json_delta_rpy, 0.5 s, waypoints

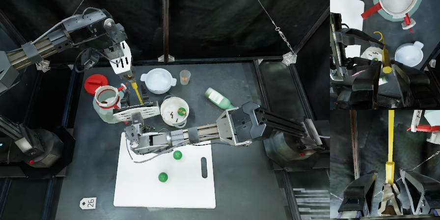R 168 112 190, 99 8 -13, -10 99 -12, 39. L 189 119 226, -12 -12 -98, 96 23 -15, 16. Camera -223 11 811, 44 0 -90, -3 -100 -1

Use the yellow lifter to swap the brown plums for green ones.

{"right": {"position": {"x": -37.5, "y": -4.1, "z": 0.3}, "rotation": {"roll": 6.5, "pitch": 5.8, "yaw": -2.7}}, "left": {"position": {"x": 19.6, "y": -13.9, "z": 43.7}, "rotation": {"roll": 1.0, "pitch": -1.8, "yaw": -7.2}, "grip": 0.00}}
